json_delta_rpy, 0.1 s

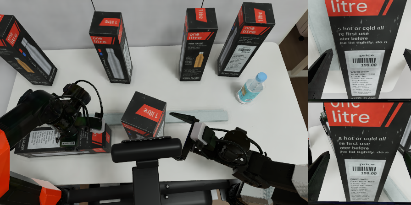R 162 -60 226, 41 91 -5, 91 -42 0, 94. L 188 233 119, -1 3 -100, -100 -2 1, 94. Camera -2 -32 790, 41 1 -91, -2 -100 -2

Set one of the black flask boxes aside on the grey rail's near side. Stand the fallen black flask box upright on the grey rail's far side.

{"right": {"position": {"x": -0.1, "y": -0.7, "z": -0.1}}, "left": {"position": {"x": -0.3, "y": -1.0, "z": -0.7}}}
